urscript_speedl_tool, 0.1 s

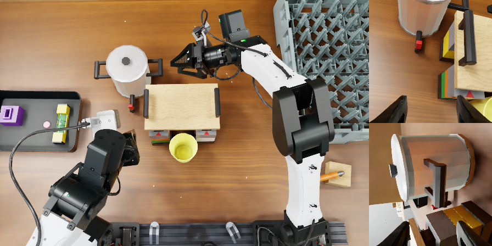R -23 779 413, -91 41 -4, 41 91 1, 44. L -152 728 200, 10 70 70, 97 -22 9, 44. Camera 898, -1 95 30, 100 1 0

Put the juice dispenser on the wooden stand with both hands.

speedl(in_tool([0.009, -0.012, -0.002, 0.03, 0.01, -0.05]), a=5) # right
rq_move(133) # right
speedl(in_tool([0.133, -0.181, 0.063, -0.38, -0.31, -0.45]), a=5) # left
rq_move(136) # left
